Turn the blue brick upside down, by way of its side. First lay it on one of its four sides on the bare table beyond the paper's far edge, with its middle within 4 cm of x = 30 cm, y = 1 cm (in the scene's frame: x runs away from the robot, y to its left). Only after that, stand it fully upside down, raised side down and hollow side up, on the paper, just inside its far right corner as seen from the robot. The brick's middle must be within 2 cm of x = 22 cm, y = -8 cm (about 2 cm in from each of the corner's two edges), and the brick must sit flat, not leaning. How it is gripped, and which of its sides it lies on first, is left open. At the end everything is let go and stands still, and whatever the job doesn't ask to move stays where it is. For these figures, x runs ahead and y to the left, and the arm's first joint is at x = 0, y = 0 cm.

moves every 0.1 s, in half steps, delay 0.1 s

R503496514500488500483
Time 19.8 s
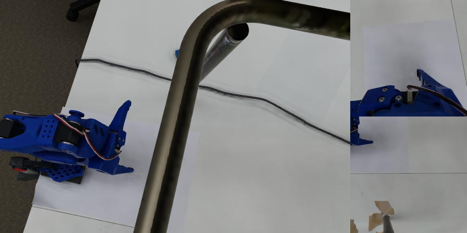C569 R480660288549587490474504404115

R502498530503476504484
R505490564505450505471
R509484592505430505480
R513484600505436505470
R513488601504442507480
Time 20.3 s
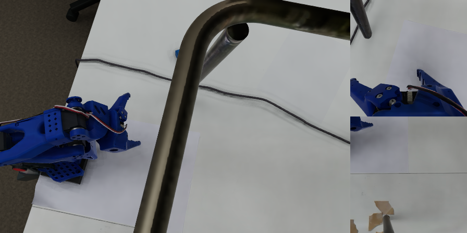C569 R482657304547588512515506401081

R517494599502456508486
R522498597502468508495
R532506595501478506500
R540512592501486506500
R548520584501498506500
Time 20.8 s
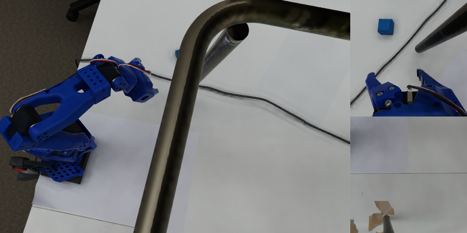C569 R488656330535589529547510412063

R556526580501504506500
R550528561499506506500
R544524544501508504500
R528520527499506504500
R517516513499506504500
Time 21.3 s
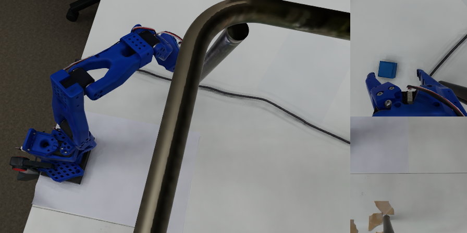C569 R502661347534589530544513411063

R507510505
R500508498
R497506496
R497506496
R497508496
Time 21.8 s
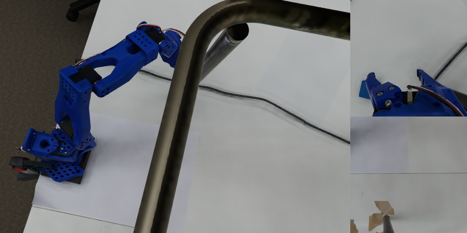C569 R503661348534589530543514411063

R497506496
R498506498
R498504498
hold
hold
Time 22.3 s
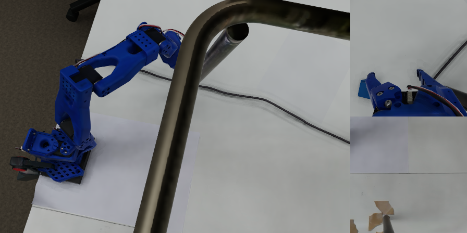C569 R503662348533590529542513410063

hold
R484498510501504506500
R467494517502506510500
R434492538504510518506
R412494549505518523506
R431492541505512515506
R460494525504506507500
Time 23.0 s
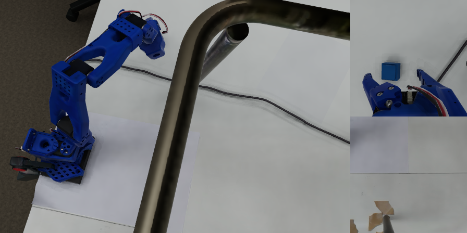C569 R488663355520594527529520407068

R484494513
R495496507
R500496502
R500496502
R500496502
hold
R505508505
R508520509
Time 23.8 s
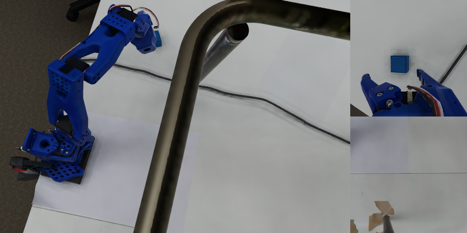C569 R485663357519594528527522406069

R507532513500498500500
R506534517
R503526522500496500485
R499516525500494500485
R497506523502492498475
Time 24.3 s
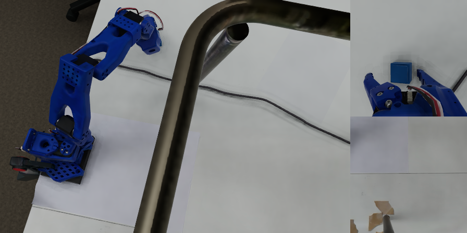C569 R487669361519594528528522407061

R495502515500494500483
R495502507500498500460
R496502503500498500460
R498502500500498500468
R498502500500498500468
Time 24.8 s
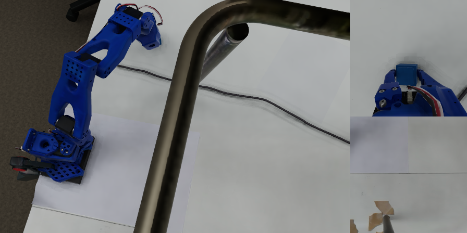C569 R486669364519594529530523407033

R498502500498498500468
R495486497
R494470493502500500490
R493464487
R490466484
R491484488
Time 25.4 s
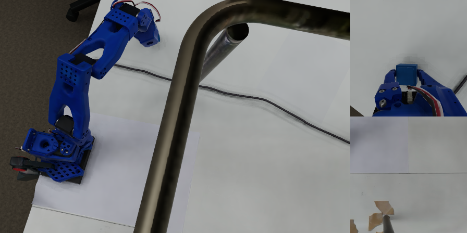C569 R486664362519593530530524408033

R497494496
hold
hold
hold
R496498489502508502490
R492494479503518505490
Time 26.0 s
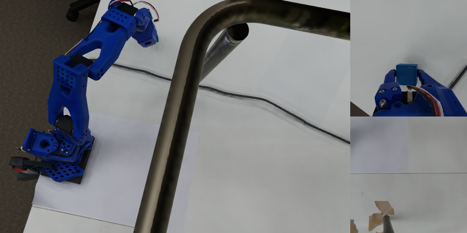C569 R485663361519594529529523407033

R489488447511552514490
R485484417515582521490
R487486399517598525490
R494486393519608525490
R505490395523610522490
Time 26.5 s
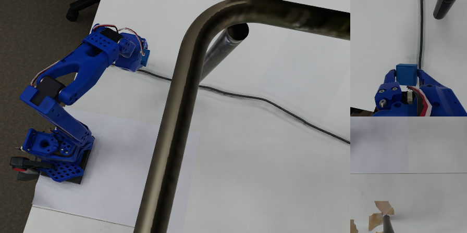C569 R481659342521594528464534413033

R512494399524612517490
R519496404526614515490
R525498407527616511490
R536502409531614502490
R541504414532612495490
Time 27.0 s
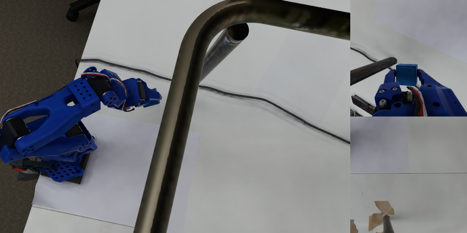C569 R486657317536590522407537500033

R550508418538612486490
R557510419541610479490
R556516425541596471490
R554520434538582467490
R546522445536564468490
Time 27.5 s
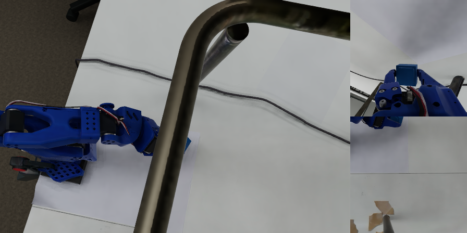C569 R501659296567574505460531586033

R542522455530550467490
R538524459526540466490
R539520463523534463490
R540516467517524462490
R541516469509518463490
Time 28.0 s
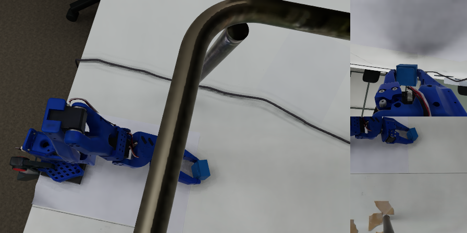C569 R512665285586550491504512599033

R530512475504512473490
R519506484500506482490
R511508492500504490490
R505512495
R503510495502502498514
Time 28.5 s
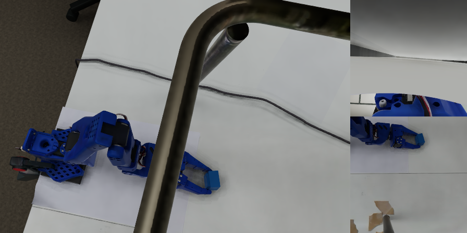C569 R517668282593535487511508599033

R503506495
R501506496500502500521
R503500495500502498512
R503496504501498504506
R504494509501496512500
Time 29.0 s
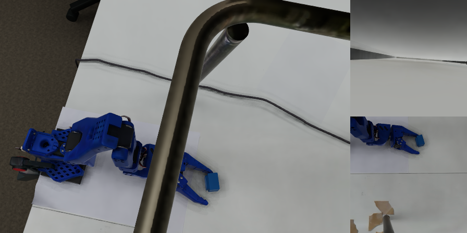C569 R517670282593536487511508599053

R504494507498496531500
R499498504498494547500
R500494502496494550500
R502492502498494547500
R508486500497492546500
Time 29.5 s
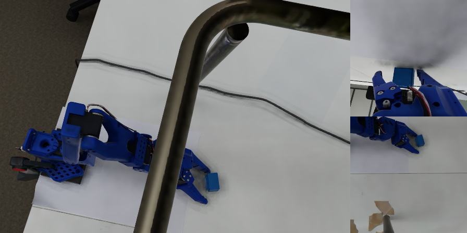C569 R516670283573568489505510599053

R506490501497492546500
R509490502499492545500
R507494503500490547500
R504500501500490549500
R504498501502490549500
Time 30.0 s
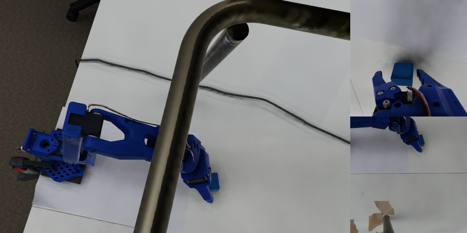C569 R516669283536593493493510599053

R504498501501490543500
R504500501501490535500
R504502501501494524500
R506500501501496514500
R504500501501496506500
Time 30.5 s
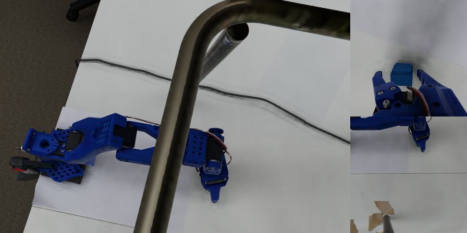C569 R516669283503600496485505599053

hold
hold
hold
R504502491499500496487
R510502480498502492487
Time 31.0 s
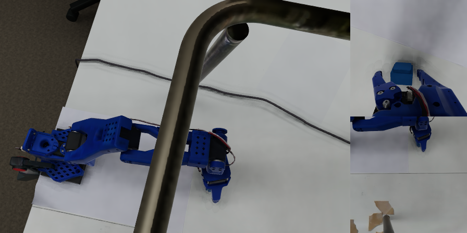C569 R516669283501600496483504599051

R507502484499502496460
R502502491500502500460
R501500496500502500469
R501500496500502498470
R502500498500500498470
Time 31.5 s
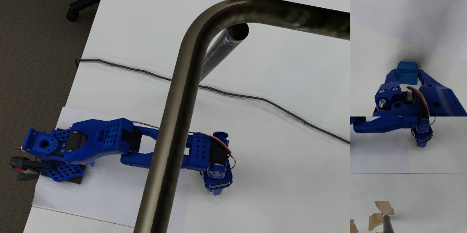C569 R518669281504600495484505599031

R500500498500500500470
R500494498499502494490
R499488496499504488490
R494476491498510472490
R491468486496516460490
R479476480497522458490
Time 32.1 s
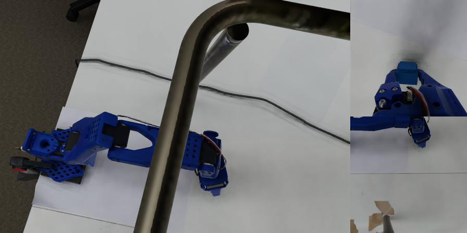C569 R518666280518598494487509599031

R472488473497524458490
R467496470495524458490
R465498469495526458490
R464500465495528458490
R464500463493528457490
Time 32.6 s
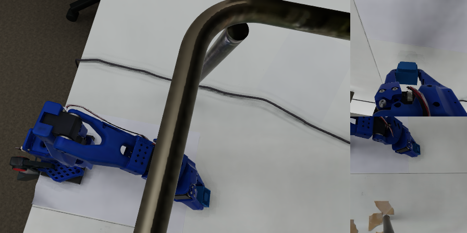C569 R511663272553583482513513598031

R464502465493528457490
R465502469493528458490
R468506474491524459490
R472510475489520457490
R476518485493516467490
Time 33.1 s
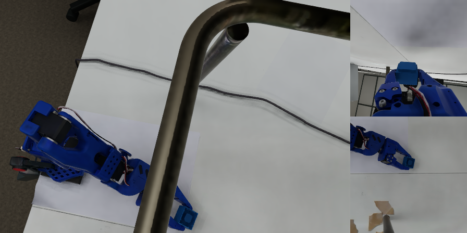C569 R505662263577551460540511591031

R484516493494510471490
R489512496495506478490
R494508499499504488490
R502498498500502492490
hold
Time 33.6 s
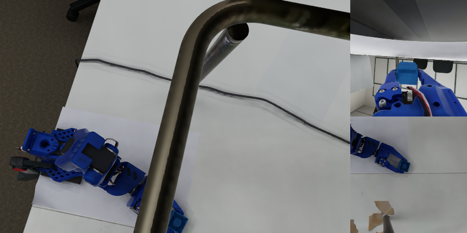C569 R501665262582535453547507588031

hold
hold
R500506498499500496509
R498516500
R495522503502500502500
R495520503505500503500
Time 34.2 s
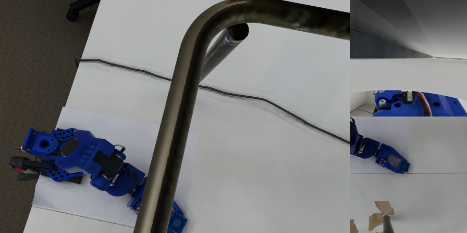C569 R501667261582533453548506588031

R493518504506500507500
R493518506506500507500
R491516506506500507514
R493514506506500507509
R497500505503498505517
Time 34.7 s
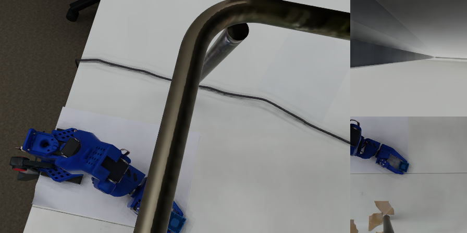C569 R501669262582533453548506588038

R500492508501498504511
R502478510500496500508
R500472510
R500458508
R497448507
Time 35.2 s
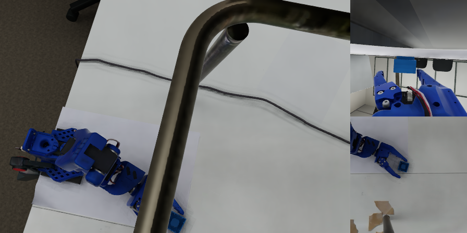C569 R501664262582534454547505588051

R497458505
R495472505
R497488505
R497500505
R497504505
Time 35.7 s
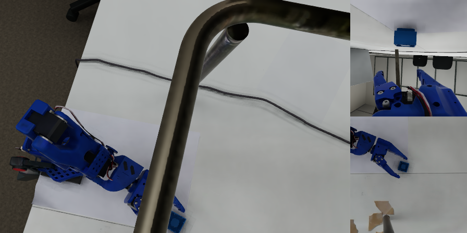C569 R501655262582534454547505588051

R497504505
R497504505
R497504505
R496502503
hold
hold
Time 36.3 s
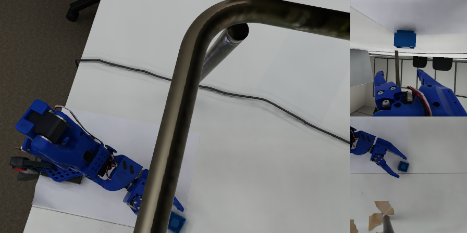C569 R501656263582535455547505588051

hold
hold
hold
hold
hold
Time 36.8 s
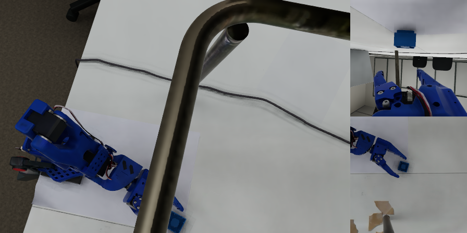C569 R501656263582535455547505588051

hold
hold
hold
hold
hold
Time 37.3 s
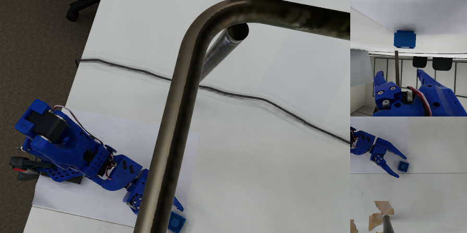C569 R501656263582535455547505588051

hold
hold
hold
hold
hold
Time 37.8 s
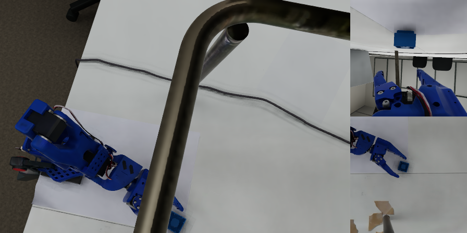C569 R501656263582535455547505588051

done
